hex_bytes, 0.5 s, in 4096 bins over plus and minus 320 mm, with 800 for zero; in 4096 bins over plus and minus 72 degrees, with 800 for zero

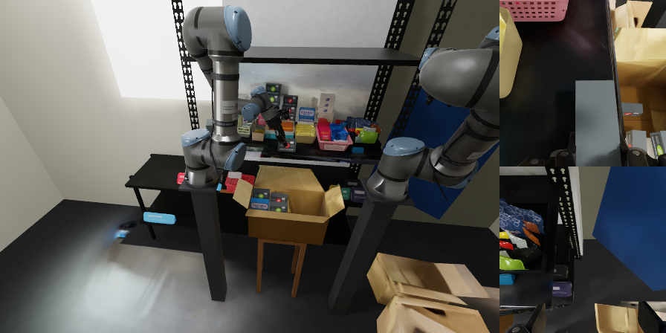R 822 334 975, 3 89 45, 99 2 -11, 88. L 191 578 1088, 50 86 -7, -14 0 -99, 37. Camera 629, 0 56 83, 100 0 0

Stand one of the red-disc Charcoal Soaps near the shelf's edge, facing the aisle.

8008008008008008000008008018038027FE805508
